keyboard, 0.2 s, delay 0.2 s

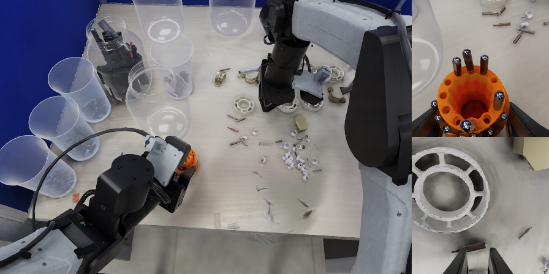R 131 544 352, -8 99 -7, -10 -8 -99, 18. L -64 521 196, 44 57 69, 84 0 -54, 53. Camera 564, -2 90 44, 100 2 0

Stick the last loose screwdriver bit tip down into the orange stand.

R> a1 r2 w1 L> x11
